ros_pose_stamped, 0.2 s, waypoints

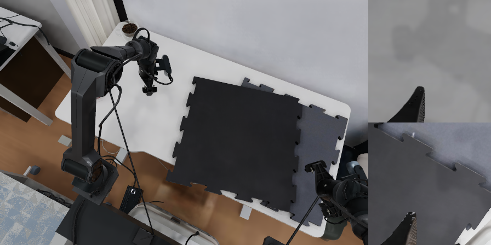R 240 -335 233, 24 -4 -97, -75 -65 -16, 100. L 403 344 122, -5 12 -99, -79 -61 -3, 99. Camera 6 -2 964, 33 15 -93, 41 -91 0
right_pose: {position: {x: 0.2404, y: -0.3355, z: 0.2327}, orientation: {x: -0.899, y: 0.420, z: -0.121, w: 0.032}}
right_gripper: {position: 0.0998}
left_pose: {position: {x: 0.4031, y: 0.3437, z: 0.1224}, orientation: {x: -0.895, y: 0.442, z: 0.050, w: 0.041}}
left_gripper: {position: 0.0987}

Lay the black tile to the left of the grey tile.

right_pose: {position: {x: 0.2488, y: -0.3419, z: 0.2102}, orientation: {x: -0.878, y: 0.468, z: -0.098, w: 0.034}}
left_pose: {position: {x: 0.4071, y: 0.3123, z: 0.1167}, orientation: {x: -0.874, y: 0.478, z: 0.070, w: 0.048}}
left_gripper: {position: 0.0998}
